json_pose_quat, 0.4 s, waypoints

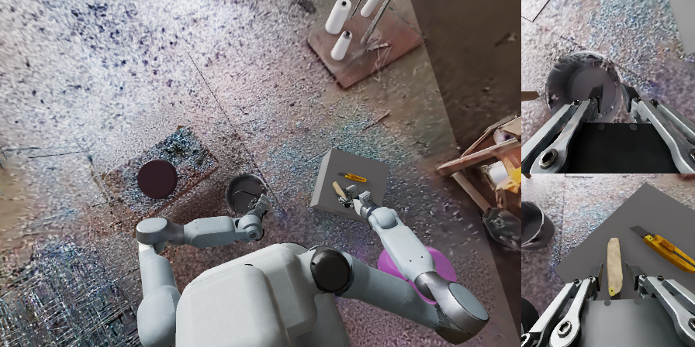R 172 -505 216, 53 8 -85, 15 -99 -1, 42. L 273 -138 155, 37 -29 -88, -76 -64 -11, 31. Camera 158 -92 1418, 19 -7 -98, -35 -94 0
{"right": {"position": [0.172, -0.505, 0.216], "rotation": [0.023, -0.958, -0.070, -0.277], "gripper": 0.042}, "left": {"position": [0.273, -0.138, 0.155], "rotation": [0.054, 0.873, -0.422, 0.237], "gripper": 0.031}}

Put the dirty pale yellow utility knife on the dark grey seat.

{"right": {"position": [0.172, -0.505, 0.255], "rotation": [0.023, -0.959, -0.070, -0.275]}, "left": {"rotation": [0.057, 0.874, -0.420, 0.239], "gripper": 0.032}}
